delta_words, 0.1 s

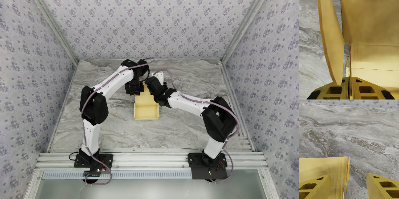R 44 714 518, 1 57 82, 100 -6 4, 39. L -94 742 468, -6 100 4, 100 6 8, 1. Camera 855, -1 86 50, 100 1 0

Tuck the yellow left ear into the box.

R right 15 up 33 near 40 tipnear 2 ccw 1 tipleft 3 open 1 L right 5 away 3 tipaway 1 ccw 1 tipright 1 close 1
